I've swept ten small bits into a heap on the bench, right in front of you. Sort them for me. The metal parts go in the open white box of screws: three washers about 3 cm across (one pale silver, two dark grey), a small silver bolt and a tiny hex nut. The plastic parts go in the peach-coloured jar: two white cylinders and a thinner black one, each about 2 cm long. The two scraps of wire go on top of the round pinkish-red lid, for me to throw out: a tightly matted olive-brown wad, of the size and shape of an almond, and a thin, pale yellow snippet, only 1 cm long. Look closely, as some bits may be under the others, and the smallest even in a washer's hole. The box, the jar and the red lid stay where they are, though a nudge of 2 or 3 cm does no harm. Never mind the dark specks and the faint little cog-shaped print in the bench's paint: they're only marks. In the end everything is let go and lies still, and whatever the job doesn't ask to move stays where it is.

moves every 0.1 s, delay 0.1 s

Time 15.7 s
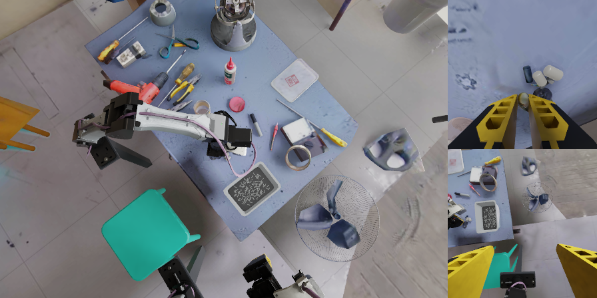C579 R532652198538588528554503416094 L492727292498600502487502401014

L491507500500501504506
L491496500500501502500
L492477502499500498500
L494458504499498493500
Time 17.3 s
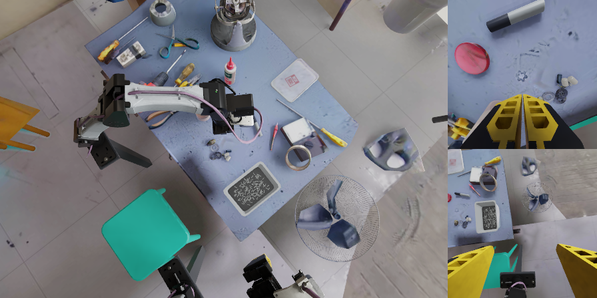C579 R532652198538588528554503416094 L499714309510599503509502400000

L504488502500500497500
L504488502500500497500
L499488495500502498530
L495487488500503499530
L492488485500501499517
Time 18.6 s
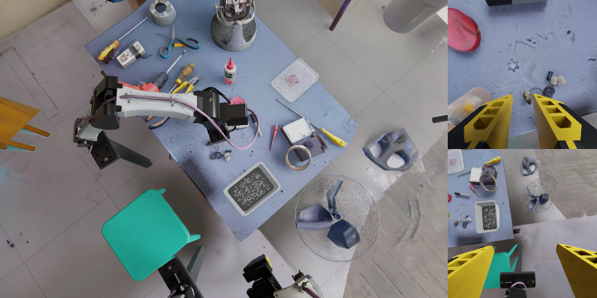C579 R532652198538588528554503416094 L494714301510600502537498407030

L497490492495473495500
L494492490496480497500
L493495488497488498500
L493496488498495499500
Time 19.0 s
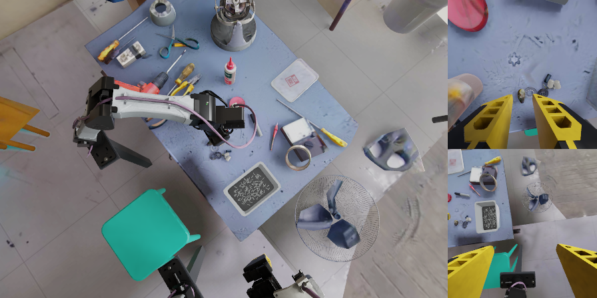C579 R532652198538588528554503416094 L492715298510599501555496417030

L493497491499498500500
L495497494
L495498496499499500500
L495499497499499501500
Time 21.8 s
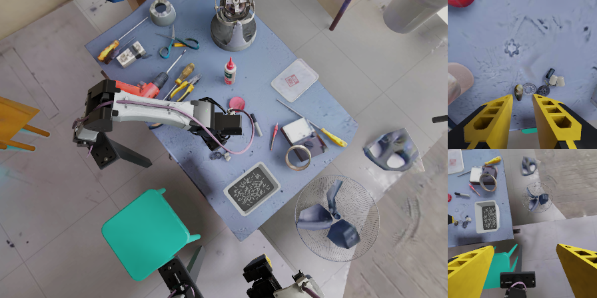C579 R532652198538588528554503416094 L489718295506600501557497418030

L500498500
L500498500
L501498500
L499503500500500501500
L497507500500500502500
L495512500500501503500
L494516499501501505500
L495518499501501505500
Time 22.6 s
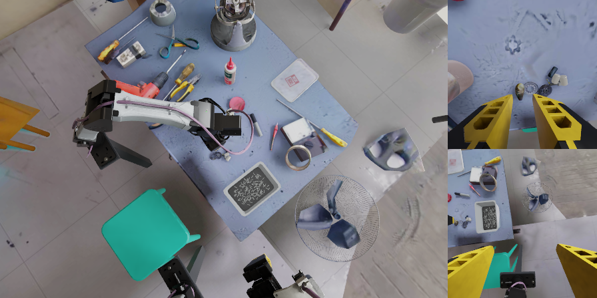C579 R532652198538588528554503416094 L488719295504600501557498418030

L497521499500501505500
L496524500500500506500
L495526501500500507500
L496524501500500506500
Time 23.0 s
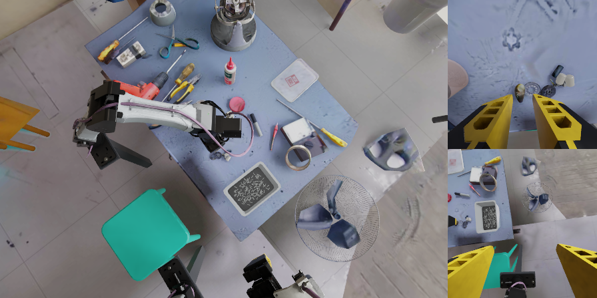C579 R532652198538588528554503416094 L487723294501600501556500417030

L496522502500500506500
L496519502500500505500
L497518502500500505500
L497517502500500504500
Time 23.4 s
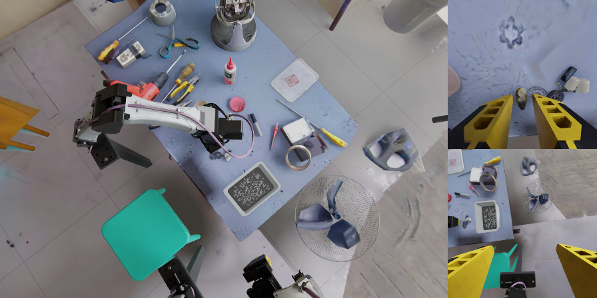C579 R532652198538588528554503416094 L486726294497600501556502417030

L497516502500500504500
L498514502500500503495
L498514502501500503495
L497514502501500504492
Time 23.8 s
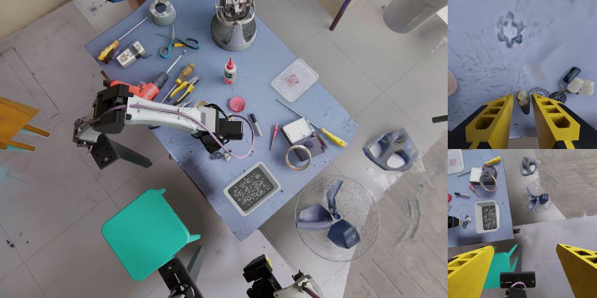C579 R532652198538588528554503416094 L486727294497600500556502417026

L497514503501500504492
L497514503501500504492
L497514503501500504492
L497514503501500504492
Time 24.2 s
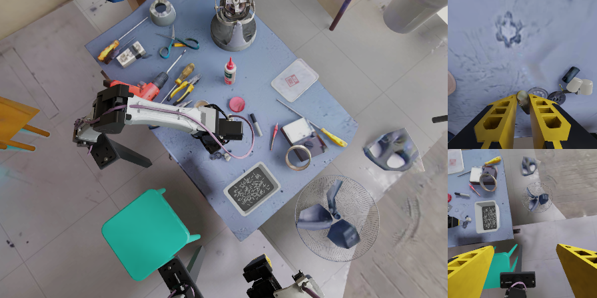C579 R532652198538588528554503416094 L486727294497600500556502417015

L497514503501500504494
L497513503501500503495
L497513503501500503495
L497513503501500503495
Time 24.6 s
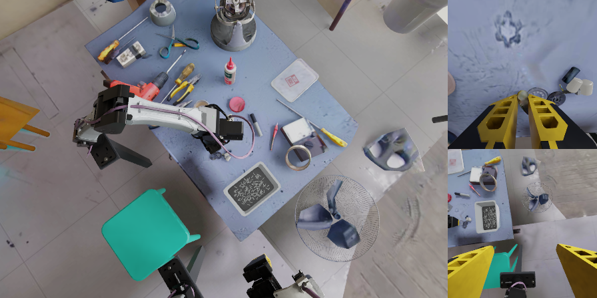C579 R532652198538588528554503416094 L486727294496600500556502417013

L497502503501500500506
L497490503501500498500
L497471504501502494500
L498452505501503490500
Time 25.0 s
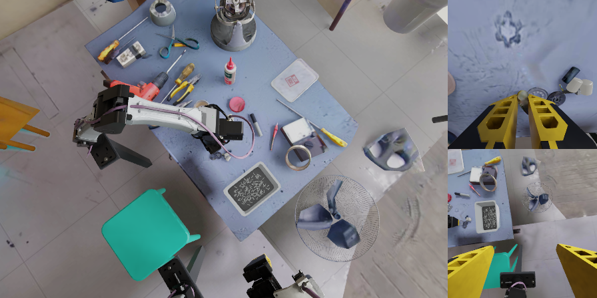C579 R532652198538588528554503416094 L485727294496600500556502417013

L508441517501505487500
L520435527502506484500
L528450536502506486500
L530466543503504490500
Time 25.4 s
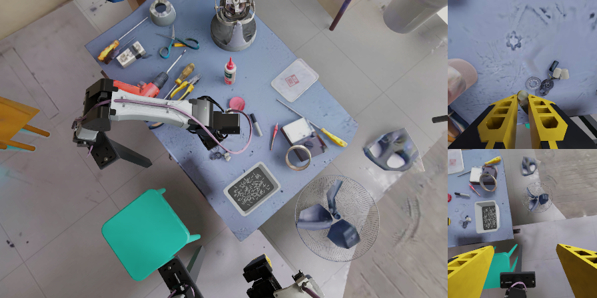C579 R532652198538588528554503416094 L489714298507600500552496415013

L526479540503504493500
L525491537503505496500
L523498536503506498500
L523497535503505497500
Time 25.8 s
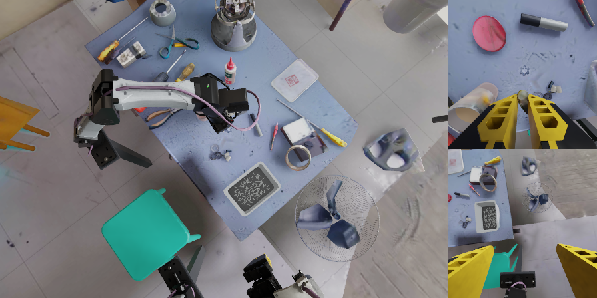C579 R532652198538588528554503416094 L498710310512599502550495414013

L525494538503505495500
L524493538504506494500
L523493535504506494500
L519499529503506496500
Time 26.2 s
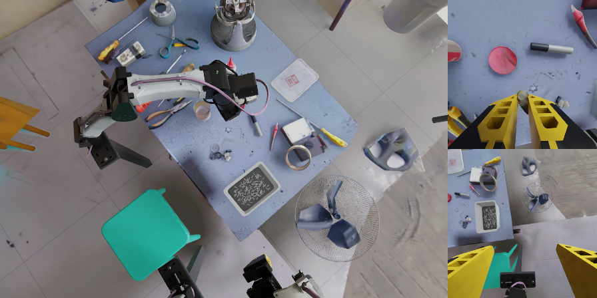C579 R532652198538588528554503416094 L506710321516599504547495412013

L515503524503505497500
L513505519502505498500
L510504517502504498500
L508499513502503498500
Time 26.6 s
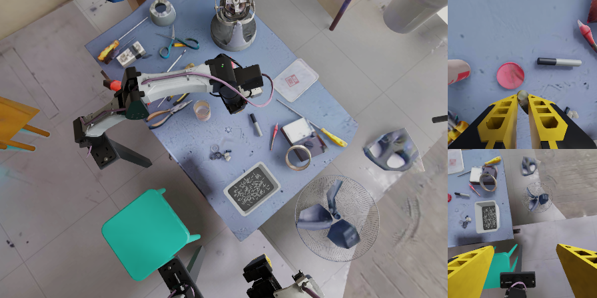C579 R532652198538588528554503416094 L510714327517598504544496410013

L505499510501502498500
L504499508
L504501508501501498500
L504504508
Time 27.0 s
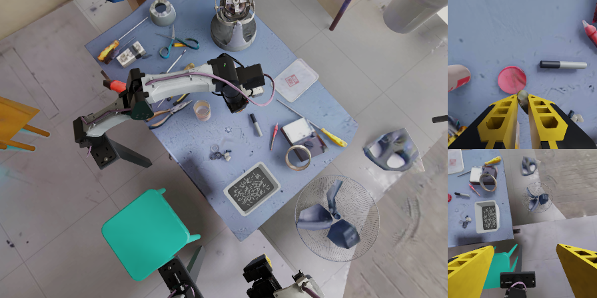C579 R532652198538588528554503416094 L510715328516599504542497410013

L505506508501500499500
L505508508
L505505508
L505499508
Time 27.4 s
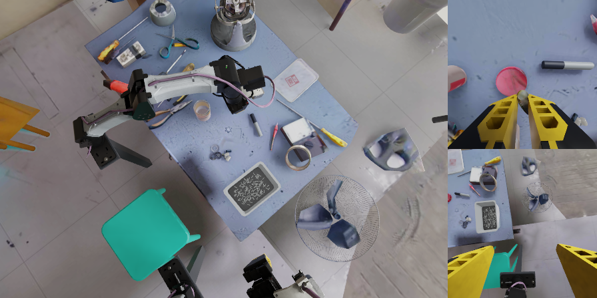C579 R532652198538588528554503416094 L510719328514599504542497409013

L505495508501500497500
L505495508501500497500
L505495508501500497500
L504495508501500497500
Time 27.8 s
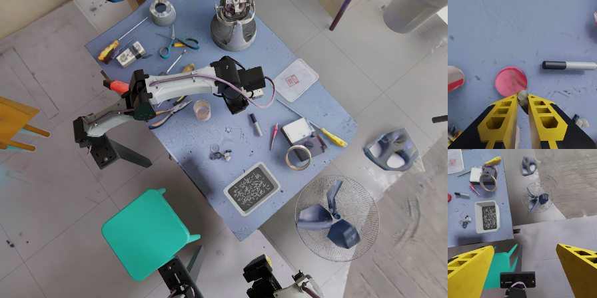C579 R532652198538588528554503416094 L510719328514599504542497409013

L505494508501500497500
L505494508501500497500
L505494508501500497500
L503494508501500497500
L504494508501500497500
